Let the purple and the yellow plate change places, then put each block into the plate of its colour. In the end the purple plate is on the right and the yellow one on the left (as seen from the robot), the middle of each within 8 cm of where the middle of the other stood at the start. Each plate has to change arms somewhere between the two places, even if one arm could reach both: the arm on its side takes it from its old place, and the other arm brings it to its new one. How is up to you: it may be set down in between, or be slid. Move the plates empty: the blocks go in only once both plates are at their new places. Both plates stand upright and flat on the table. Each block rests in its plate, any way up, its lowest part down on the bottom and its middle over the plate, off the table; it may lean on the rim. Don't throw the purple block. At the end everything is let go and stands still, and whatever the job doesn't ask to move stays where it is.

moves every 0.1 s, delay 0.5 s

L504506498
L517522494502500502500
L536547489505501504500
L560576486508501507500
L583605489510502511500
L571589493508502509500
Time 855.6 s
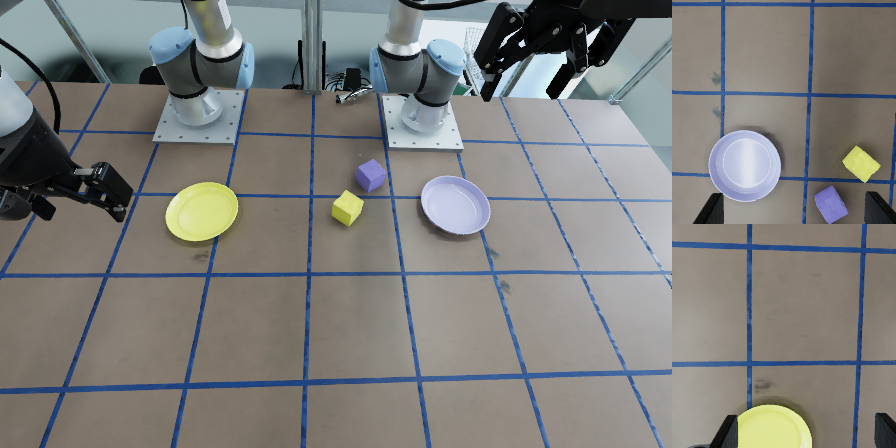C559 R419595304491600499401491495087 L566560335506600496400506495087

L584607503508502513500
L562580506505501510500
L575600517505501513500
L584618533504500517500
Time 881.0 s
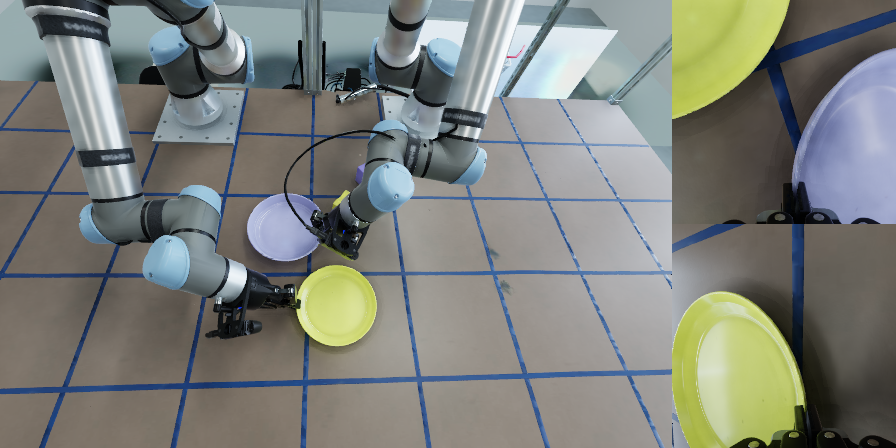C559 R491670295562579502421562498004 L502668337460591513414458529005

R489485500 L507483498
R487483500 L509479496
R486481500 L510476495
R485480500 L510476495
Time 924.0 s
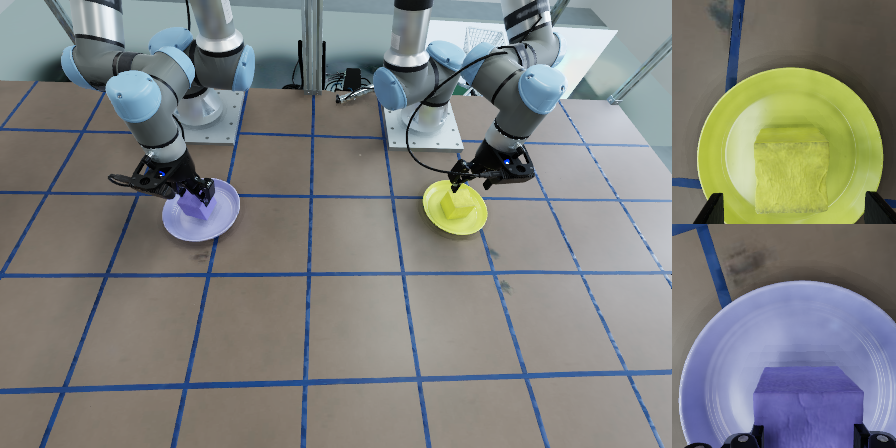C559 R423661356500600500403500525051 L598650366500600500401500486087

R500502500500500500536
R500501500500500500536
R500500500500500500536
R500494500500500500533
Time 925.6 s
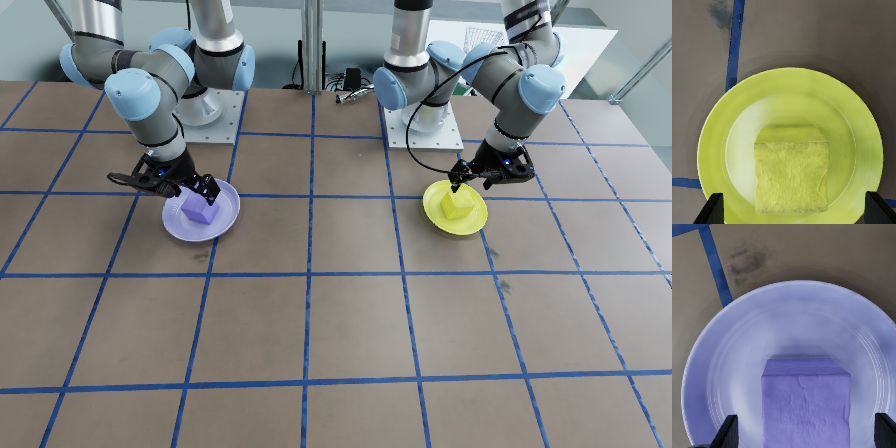C559 R423658356500600500403500525087 L598650366500600500401500486087

R500477499
R500479500
R501484500
R501489500
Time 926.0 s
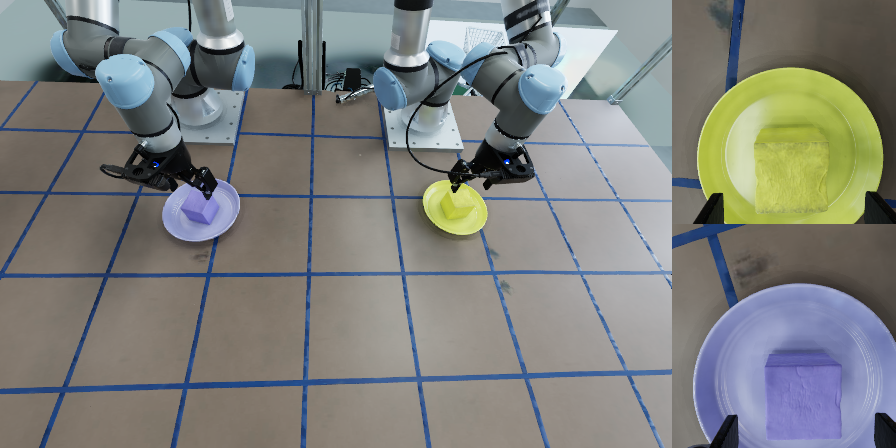C559 R423652356500600500403500525087 L598650366500600500401500486087

R501494500
R500496500
R500498499
hold
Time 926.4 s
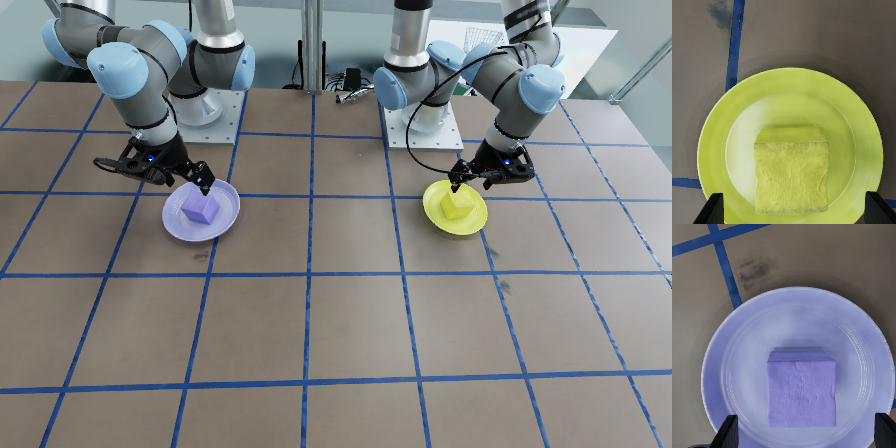C559 R423647356500600500403500525087 L598650366500600500401500486087

hold
hold
hold
hold
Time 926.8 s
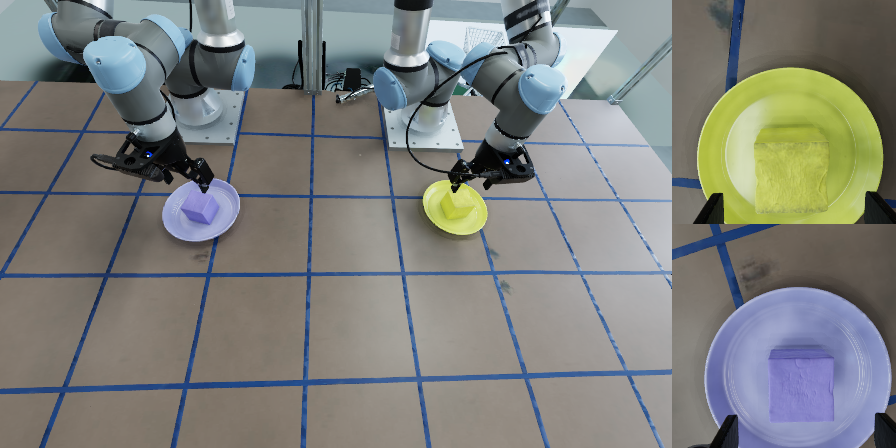C559 R423646356500600500403500525087 L598650366500600500401500486087

hold
hold
hold
hold
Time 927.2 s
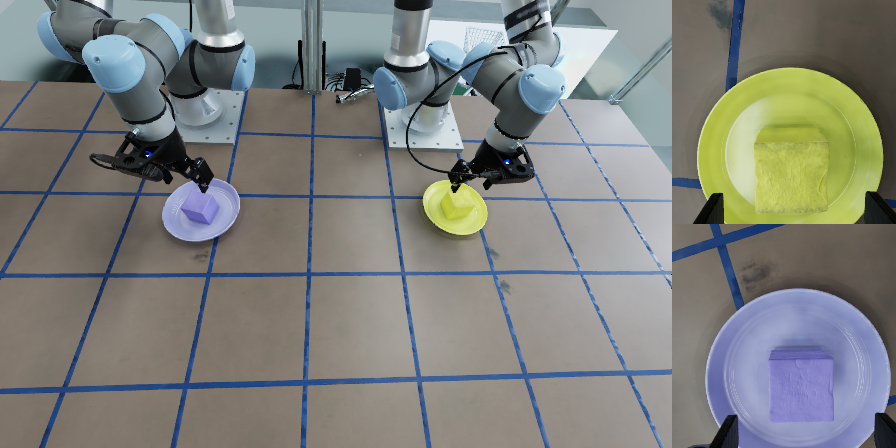C559 R423645356500600500403500525087 L598650366500600500401500486087

hold
hold
hold
hold
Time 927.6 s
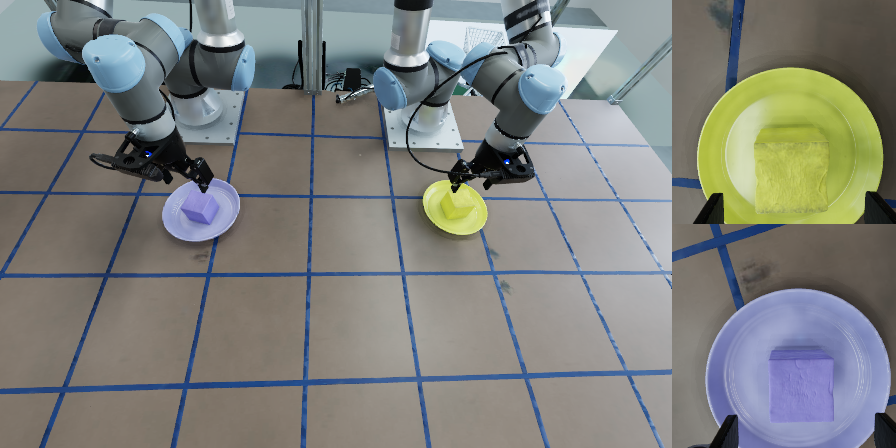C559 R423645356500600500403500525087 L598650366500600500401500486087

hold
hold
hold
hold
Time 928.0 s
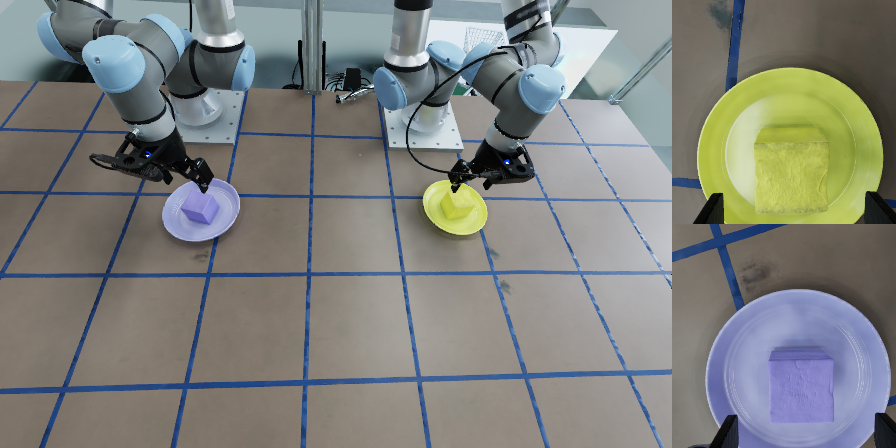C559 R423645356500600500403500525087 L598650366500600500401500486087

done
